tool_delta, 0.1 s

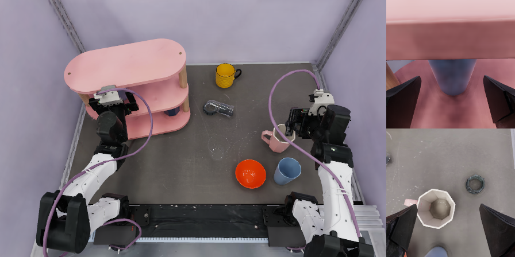R 348 755 443, -1 51 86, 100 2 0, 88. L -300 699 540, -21 -9 97, 98 0 21, 88. Camera 960, -3 87 49, 100 4 0

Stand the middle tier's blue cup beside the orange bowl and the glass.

R500500500500500500501 L502500501500500500501
